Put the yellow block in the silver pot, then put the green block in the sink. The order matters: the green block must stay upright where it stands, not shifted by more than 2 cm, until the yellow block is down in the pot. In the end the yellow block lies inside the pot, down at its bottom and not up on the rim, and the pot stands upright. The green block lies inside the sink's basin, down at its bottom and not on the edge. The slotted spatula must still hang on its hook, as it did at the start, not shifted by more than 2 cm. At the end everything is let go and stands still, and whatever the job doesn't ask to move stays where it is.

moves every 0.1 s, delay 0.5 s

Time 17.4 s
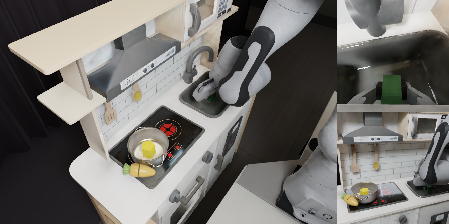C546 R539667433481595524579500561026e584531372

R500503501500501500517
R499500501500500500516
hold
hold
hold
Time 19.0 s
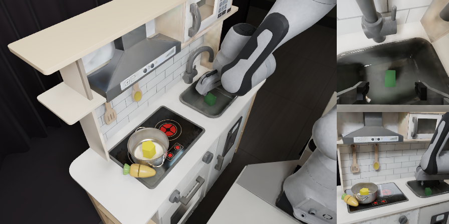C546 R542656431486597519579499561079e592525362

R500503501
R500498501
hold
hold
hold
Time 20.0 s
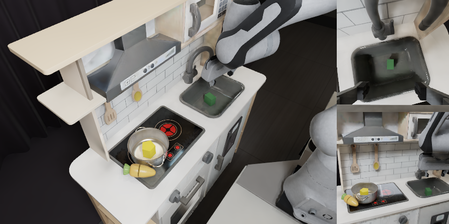C546 R546642427493599508579500561078e597521345

hold
hold
hold
hold
hold
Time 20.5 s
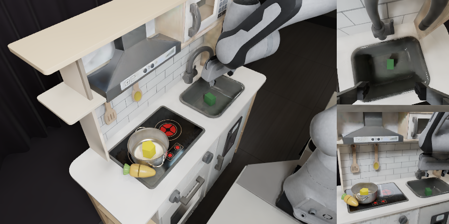C546 R546642427493599508579500561078e597521345

done
